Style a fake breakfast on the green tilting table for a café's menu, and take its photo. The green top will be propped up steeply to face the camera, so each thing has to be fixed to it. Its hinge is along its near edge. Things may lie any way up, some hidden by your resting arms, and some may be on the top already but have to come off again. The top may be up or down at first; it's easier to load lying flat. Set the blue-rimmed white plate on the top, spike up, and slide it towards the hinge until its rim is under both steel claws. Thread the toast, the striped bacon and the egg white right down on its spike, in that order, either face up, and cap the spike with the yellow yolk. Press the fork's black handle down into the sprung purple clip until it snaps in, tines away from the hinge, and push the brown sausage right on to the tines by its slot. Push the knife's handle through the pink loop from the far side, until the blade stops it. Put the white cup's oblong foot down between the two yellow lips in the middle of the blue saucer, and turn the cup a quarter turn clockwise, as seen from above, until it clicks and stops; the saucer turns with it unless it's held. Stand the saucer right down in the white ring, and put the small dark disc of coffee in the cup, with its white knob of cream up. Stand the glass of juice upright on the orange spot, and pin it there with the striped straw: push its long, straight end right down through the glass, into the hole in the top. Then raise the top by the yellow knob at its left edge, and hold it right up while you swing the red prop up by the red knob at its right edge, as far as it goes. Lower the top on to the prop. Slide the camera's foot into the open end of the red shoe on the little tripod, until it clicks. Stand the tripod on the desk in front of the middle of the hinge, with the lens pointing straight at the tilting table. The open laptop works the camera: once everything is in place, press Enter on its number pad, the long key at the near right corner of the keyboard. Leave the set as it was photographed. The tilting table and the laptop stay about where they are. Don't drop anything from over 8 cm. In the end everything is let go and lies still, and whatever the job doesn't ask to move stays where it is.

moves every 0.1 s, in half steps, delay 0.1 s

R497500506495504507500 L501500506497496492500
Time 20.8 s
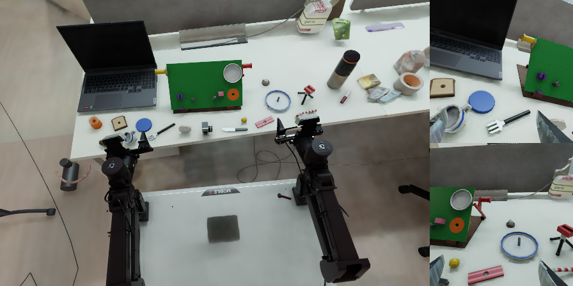C562 R563678371474507596596511525089 L419687359496514599595471508089

R497502512490506515500 L503498512494492485500
R493492527487512525500 L504486533493486477495
R485486541486516533500 L506476549492480469495
R482482552486518537490 L509470561494478467489
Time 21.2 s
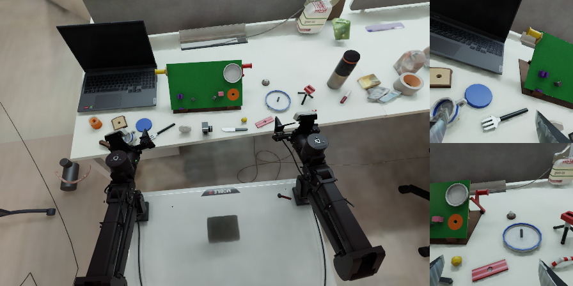C562 R561681376478517596596524517089 L421690364492526596590461518084

R481480560487520539490 L509468565494476465491
R478480566487520539488 L510470568494478465489
R476482568487518539492 L512472568494480467493
R474482569487518539490 L514474568494480469491
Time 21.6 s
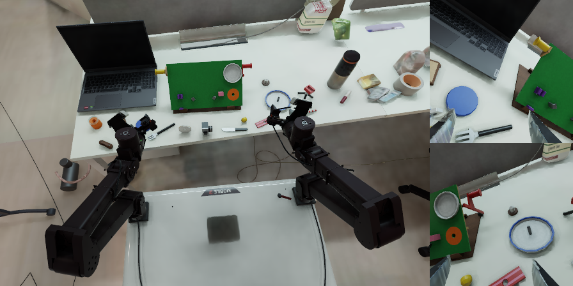C562 R558681389485527595590544502073 L425687376486535593578446532070

R472486569486516537493 L514476566492482469494
R472486567484516536491 L515480564489482471491
R472490565484516534494 L515482564487482470493
R472496565482516534491 L517484564487482470491
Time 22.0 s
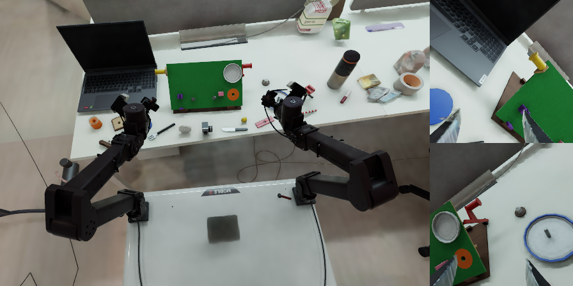C562 R553679403488534593578561487062 L429683389484544588562435544058

R472498565480516532494 L515484562487482472494
R472496565480516532491 L515484560487484472491
R473498563480516532494 L515484560487484472493
R473500561480514534492 L516488556487484472495
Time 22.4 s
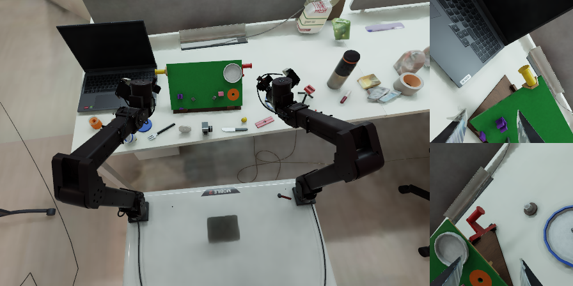C562 R548678417490544589563572472051 L433680402484554583545430555047

R473500561480514534494 L514492550487486474500
R473500557480514532500 L510494535490490479500
R476500552480514530500 L507496525492492483500
R481500538485510524500 L506496521493492487500
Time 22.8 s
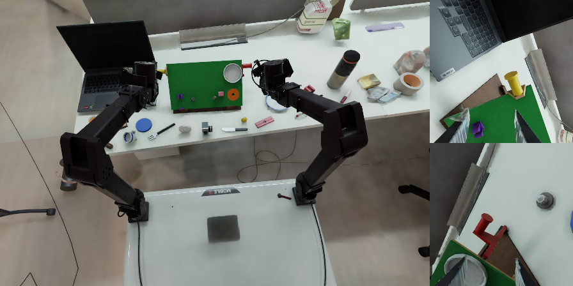C562 R544679429489553584545578457046 L436678410486561578531428562045

R485500528488508519500 L506496519493494489500
R487500523490506515500 L504496519493494489500
R490498521492506513500 L504494519495494489500
R490498519492506513500 L504496519495494489500
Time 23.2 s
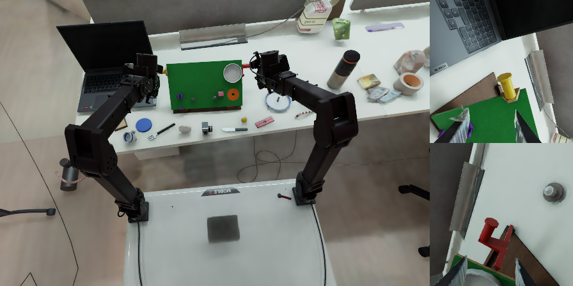C562 R542680435487557581536579450046 L438678414487564575524428566045

R490498519492506513500 L504496521495494489500
R490498519492506513500 L504496521493494487500
R490498521492504513500 L504496519493494487500
R490498521492504513500 L504498517493494487500
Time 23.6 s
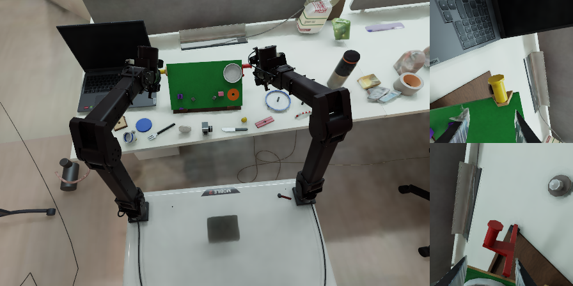C562 R540681439486560579528579445046 L439677419488568573516429569045

R490500519492506513500 L504500519493494489500
R492500519492506513500 L504502519493494487500
R492500519492506513500 L504502519493492487500
R490502519492506513500 L504502519493492487500
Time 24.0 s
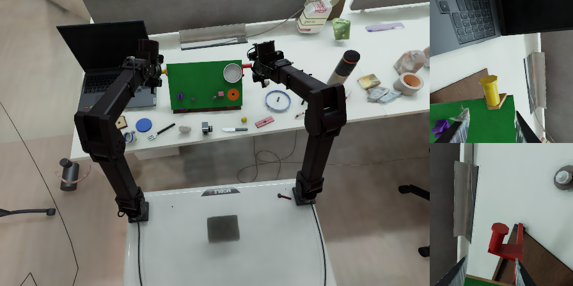C562 R539682444484562577521578441046 L441678423491571570508431572045

R490502519490506513500 L502504518493492487500
R490504519490506515500 L502508514493494487500
R492504517490506515500 L502510514493494487500
R495502509495504509500 L501506508495496491500
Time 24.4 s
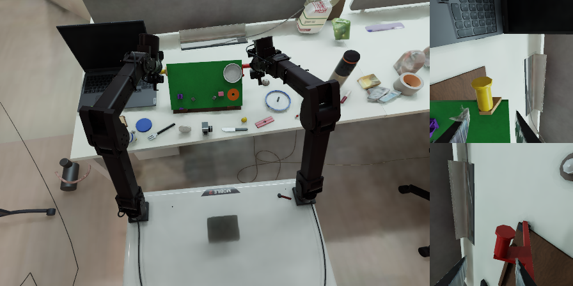C562 R537683448482565574512576436046 L442679427493574567500433574045

R495502505495504509500 L500506504497496492500
R495502509495504509500 L500506504497496492500
R493504511495504509500 L499506506497496492500
R495504509495504509500 L500504504496498496500
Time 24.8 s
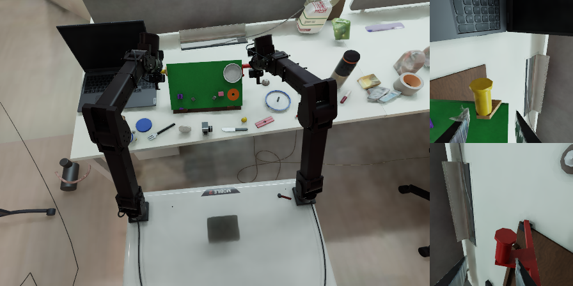C562 R537685450481567572507574433046 L442681428495576565495435575045

R495504507495504509500
R495504505495504509500 L498496498
R498500504497502506500 L498496498
R498496502 L498496498
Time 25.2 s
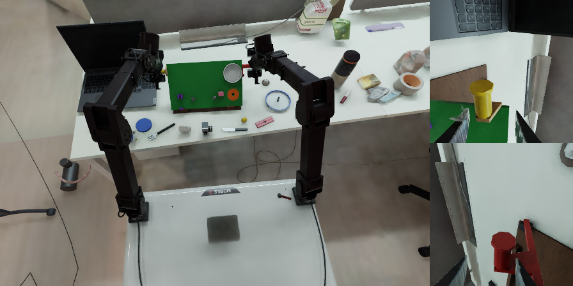C562 R537688451480568570503572431046 L442681428495576564494435576045

R498492500 L498496498
R498492500
R498494500
R498494500
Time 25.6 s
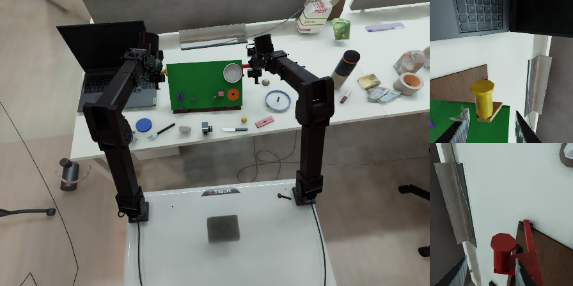C562 R537687451479568570502572431046 L442681428495577564494436576045

R498494500
R500494500
R500496500
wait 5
R498504502 L500508504
R495510505 L497516506
R493516507 L497522508
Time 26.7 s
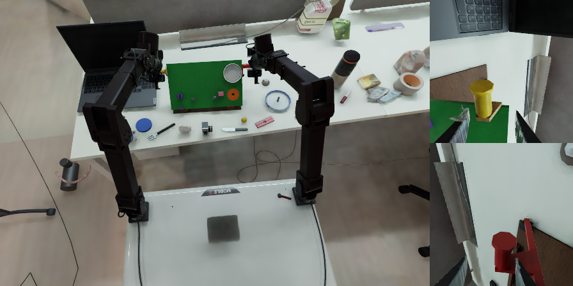C562 R536687451479568570502572431046 L442681428495576565494435576045

R493522509502500502500 L497528510500498500500
R493524509 L499528510
R495524507 L499528510
R495520505 L499524508
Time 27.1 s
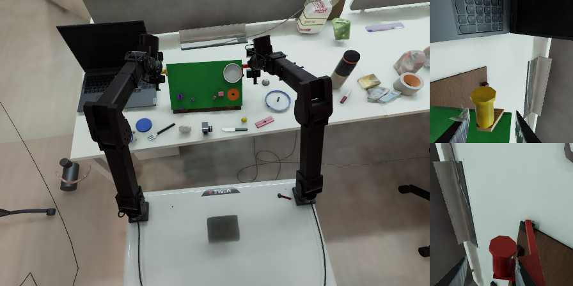C562 R536690453479567571501573432046 L441684429495576565493435576045

R495520505 L499524508
R495520505 L499526508
R495520505 L499526506
R497518506 L501522506
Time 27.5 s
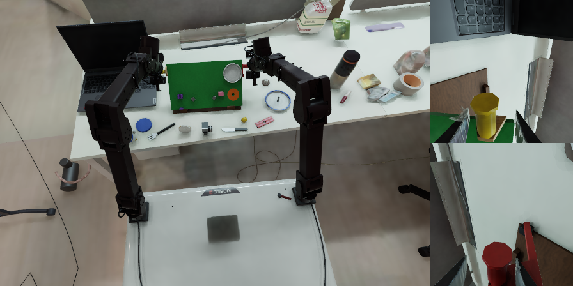C562 R535692453479567571501573431046 L441687430495576565493435575045

R498516504 L502518504
R498512502 L500514504
R498510502 L500512502
R498510502500500500460 L500512502500500500460
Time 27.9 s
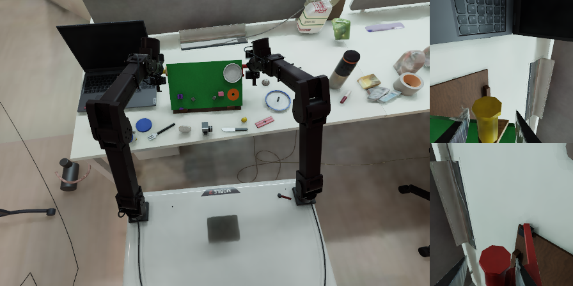C562 R535692454479567571501573432046 L441688431495576565493435575045

R498510502500500500460 L502512502500500500460
R498508500500500500470 L500510502498500500470
R498502502502500500483 L502504504500500500482
R498500502502500500483 L502504502500500500482
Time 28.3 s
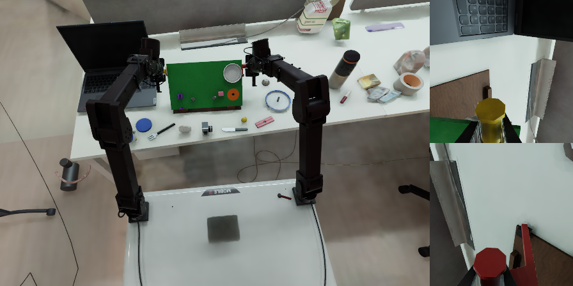C562 R535694454479567571501573431018 L441689431495576565493435576019

R500500502500500500483 L500504502500500500482
L500504504
L502504502
L502504502
L500504502
L500504502
L502504502
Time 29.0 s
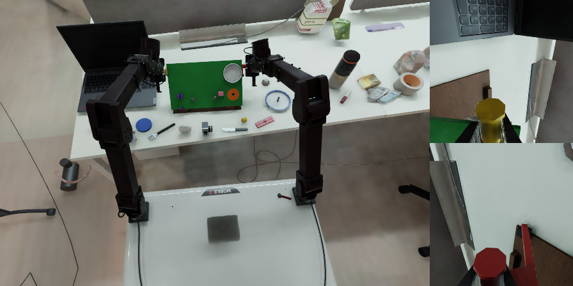C562 R535694454479567571501573431018 L441689431495576565493435576019

L502504502
L500504502
R498496504 L501494494
R497494508 L500486484
R497494508 L500488484
R497494506 L501486478
R500494504 L501484474
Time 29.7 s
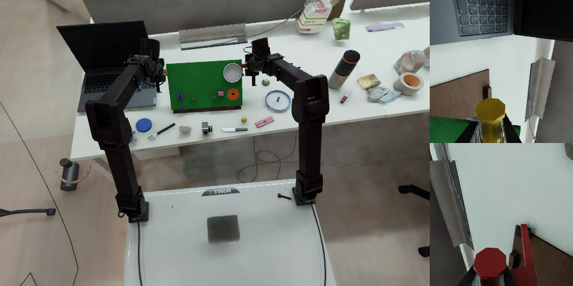C562 R535694454479568570502572430018 L441688430495576565492435575019

R500494504 L501484472
R500494504 L501486474
R500494504 L501486476
R500494504 L501486474
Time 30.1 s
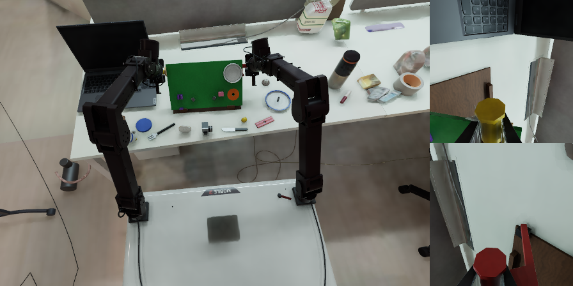C562 R535694454479568570502572430018 L441686427495575565492434575019

R500494504 L501486474
R500494504 L501490478
R500494504 L500492484
R500494504 L500494486
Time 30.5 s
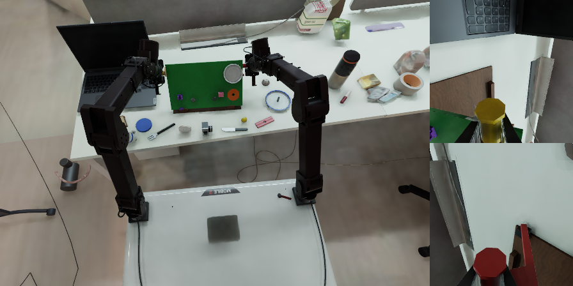C562 R535694454479568570502572430018 L442685425495576565492434575019

R500494504 L499494488
R500494504 L499494488
R500494504 L499494488
R500494504 L501496490
R500494504 L500498496
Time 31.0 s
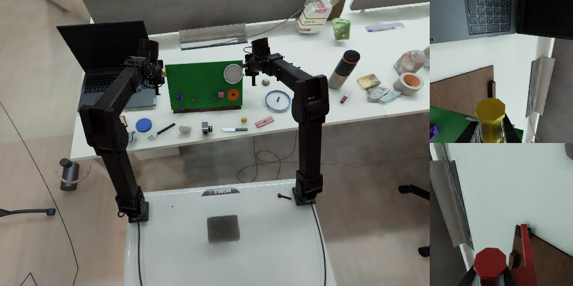C562 R535694454479568570502572430018 L442685424495576565492435576019

R500494504
R500494504
R500496504
R498498496 L498498498
R499502488 L498498496
R499510474
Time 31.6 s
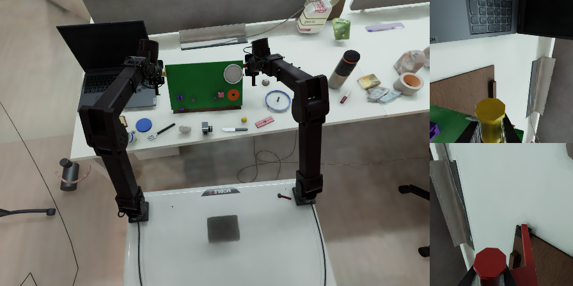C562 R535694454479567571502573432018 L442684423495576564492435576019

R501520460
R502530450494500499490
R502536448492500499490
R502542448490500499490
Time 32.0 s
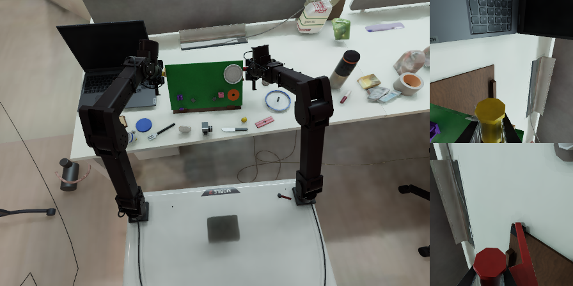C562 R535696449478564574502576435018 L442684423495576565492435576019

R502546452488500499490
R501542460488500499490
R500542464488500499490
R500546464486500500490
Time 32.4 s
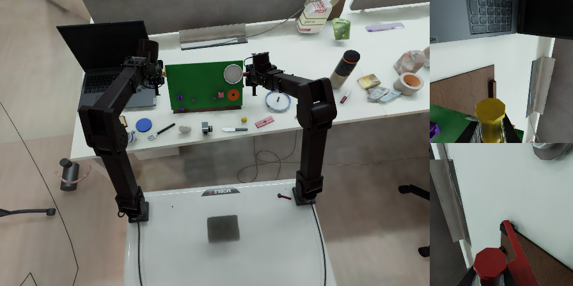C562 R535698445478562575501577437018 L442684423495576565492435576019

R500548464484500500490
R500548466484500500490
R500550466484500500490
R500552466484500500490
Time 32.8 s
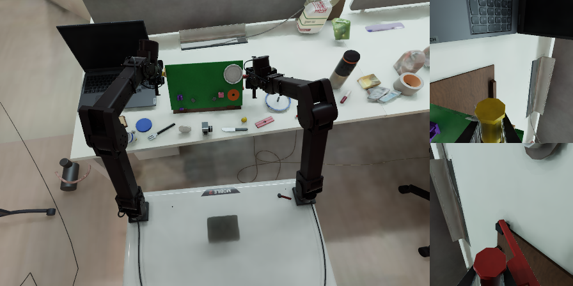C562 R536700443478561576501578437018 L442684423495576565492435576019

R500554468482500500490
R499554470482500500490
R501552472482500500490
R501550472482500500490
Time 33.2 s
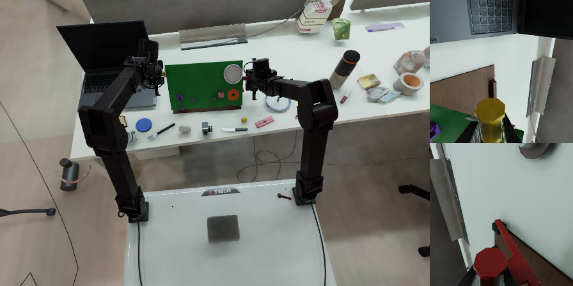C562 R535701442478561576501578438018 L442684423495576564492435576019

R501548474482500500490
R501546474482500500490
R501546474482500500490
R501546474482500500490
R501544474482500500490
R501544476482500500490
R501544476482500500490
R501544476482500500490 L499504508500498500490
R501544476482500498490 L498508514
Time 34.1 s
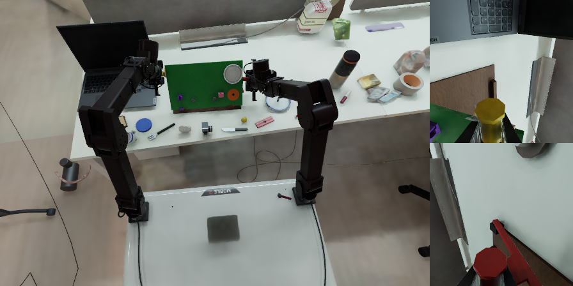C562 R535701442478561576501578438018 L442684423495576564492436576019

R501544476482500500490 L497510522
R501544476482500500490 L497514528
R501544476482500500490 L498518532
R501544476482500500490 L498520536
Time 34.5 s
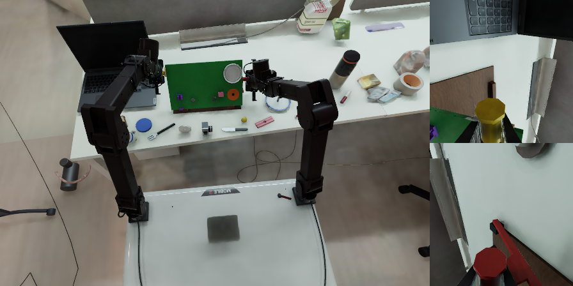C562 R535701442478561576501578438018 L441686426495577564492436577019

R501544476482500500490 L500522536
R501544476482500500490 L500524536
R501544476482500500490 L498528538
R501544476482500500490 L498530538
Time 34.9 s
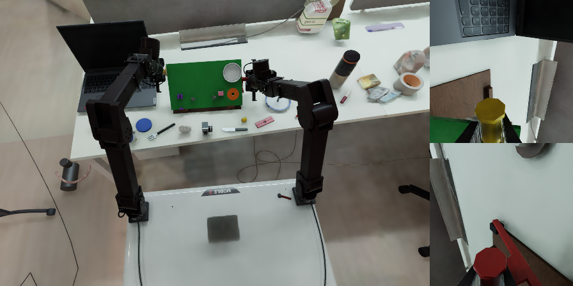C562 R535701442478561576501578438018 L441690432495577564492436577019

R501544476482500500490 L498532536
R501542476482500498490 L500534536
R501540478484500498490 L500538534
R501540478484500500490 L498538532
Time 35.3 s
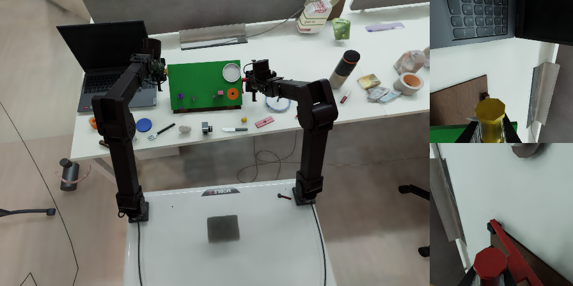C562 R535702442478562575502577436018 L440695437495577564492436576019

R500538480486500500490 L499540530
R500536480486500498490 L501542528
R500536480486500498490 L501542526
R502532482486500498490 L499542524
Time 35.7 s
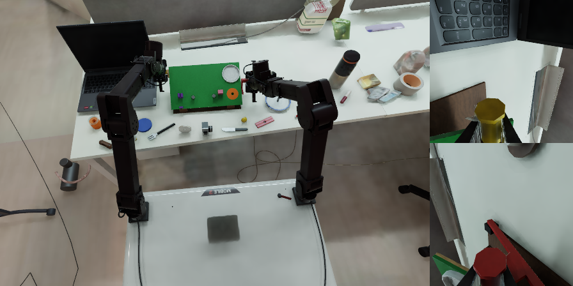C562 R535704441478563574502576435018 L440701442494577564492436576019

R500530484488500501490 L500542520
R502526486490500501490 L500542518
R501524488490500499490 L500542516
R501520488492500499490 L502540514
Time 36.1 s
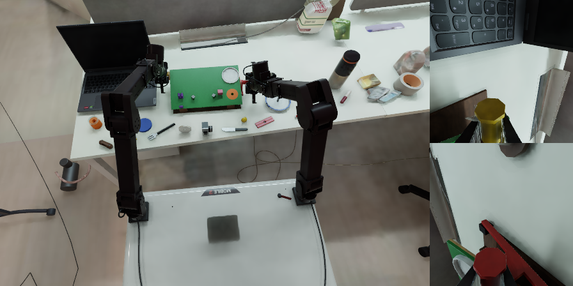C562 R535705440478565573502575434018 L440708444494576564492435576019

R501518490492500501490 L503530510
R501516490494500499490 L501526508
R501514492494500499490 L501526506
R501514492494500499490 L501526506
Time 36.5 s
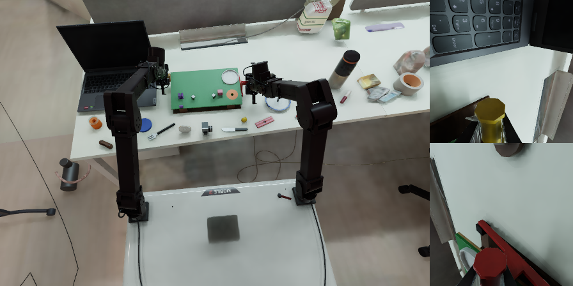C562 R535706440478565572502574433018 L439711445494576564492435576019

R501514492 L501522506
R501512492 L502522504
R501510494 L502526504
R501510494 L502524504
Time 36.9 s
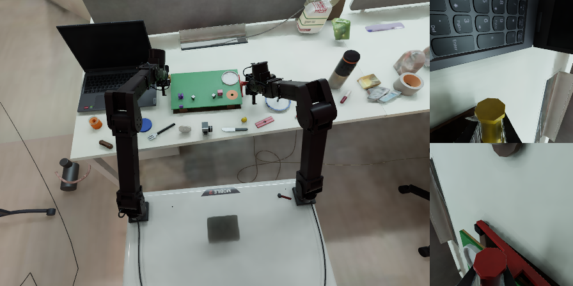C562 R535706440478566572502574433018 L439713446494576565492435576019

R501510494 L502520504
R501508494 L502516502
R501508494 L502514502
R501508494 L502512502
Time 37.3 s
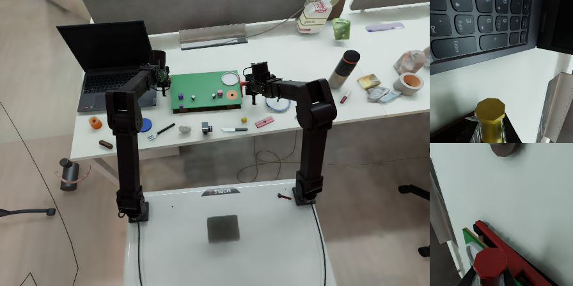C562 R535707440478566572502574433018 L439714446494576564492435576019

R501508494 L502512502
R501508494 L502512502
R500506496 L502508502
R500506496 L502504500
R500506496
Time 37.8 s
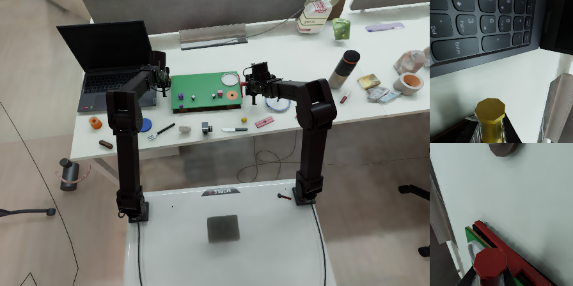C562 R535707439478566572502574432018 L439716446494576564492435576019

R500506496
R500506496
R500506496
R500506496498500500516 L502500500502500500515
R501506494496500500516 L502500500502500500515
R507492477496500500513 L502482486500498500512
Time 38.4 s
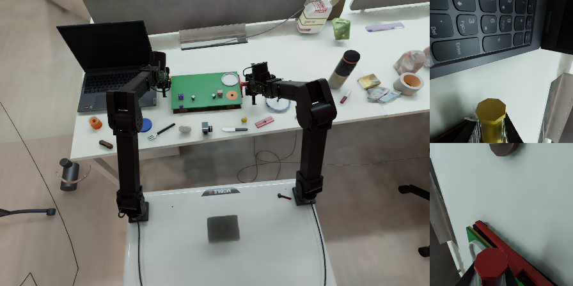C562 R535706440478565572501574433031 L439717446494577564493436576032

R513478457494500497500 L503460474
R518464450495496491500 L505450458498494500500
R520462448494492483500 L504450452494488501500
R532480451491486471500 L499470439483482504500
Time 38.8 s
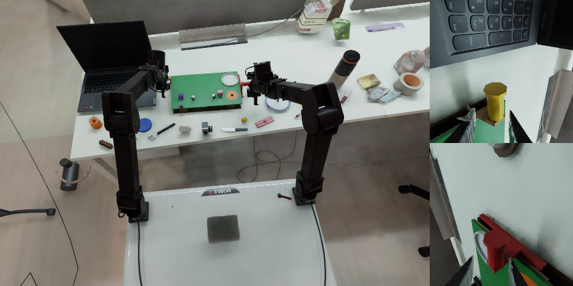C562 R537699433478566571504574433033 L440709439493578562492437577033

R542494454488482460500 L496486429477476505500
R549506461489480454500 L495500423473474505500
R550508468489480454500 L495504421473474505500
R553506474491480455500 L493508421475474505500
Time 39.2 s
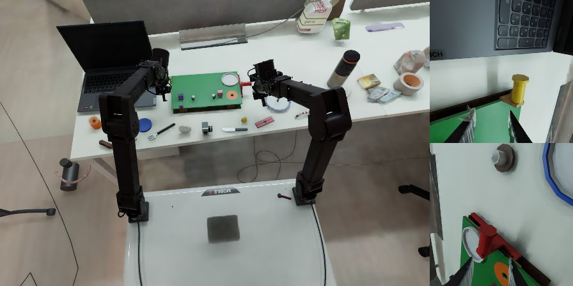C562 R542698428486574566528567431033 L441707425483586548483450585033

R553506474491480455500 L493510421475474507500
R547506477491482459500 L493510421477474507500
R543504479490484463500 L493510421477474507500
R539504480492486469500 L493508423477474507500
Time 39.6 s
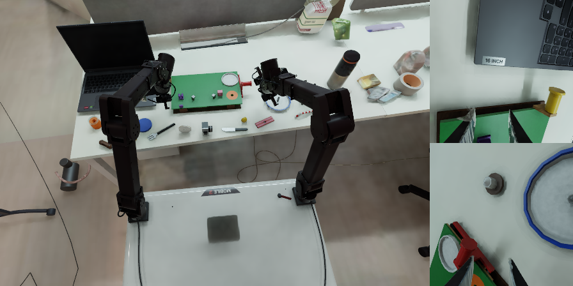C562 R550699426497578563549556433033 L441708411475592531473463589033

R534504482493488471500 L493510421475476507500
R534504482493488473500 L494508429479478508500
R537506480491488473500 L493506441483482506500
R535506480491488473500 L493504457487486507500
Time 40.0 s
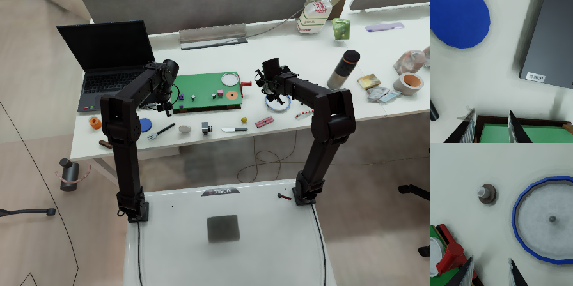C562 R554699424503579561562547437033 L441709398470594515463474589033

R535506480491488471500 L494502465489488505500
R535508478491488471500 L496502469491488505500
R535508478491488471500 L496504469491490505500
R535508480491488471500 L496504469491490505500
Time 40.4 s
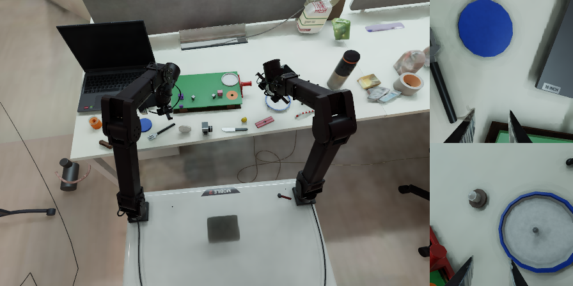C562 R557700423510579560572536441033 L441710393468594508458479588033

R536506482491488471500 L496504469491490505500
R534508482491488473500 L496502469491490505500
R534510482493488473500 L496502467489490505500
R532514486493488473500 L496504467489490505500
